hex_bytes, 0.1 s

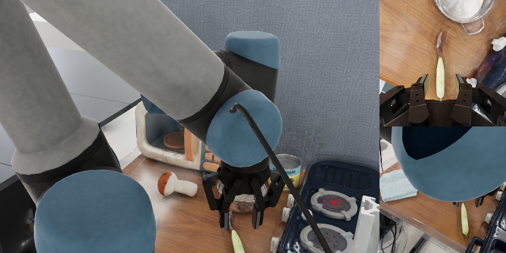R 84 415 550, -1 100 -1, 100 1 10, 43. Camera 479, 0 41 91, 100 0 0

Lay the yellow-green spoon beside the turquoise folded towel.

8108027F980B7F98007F6
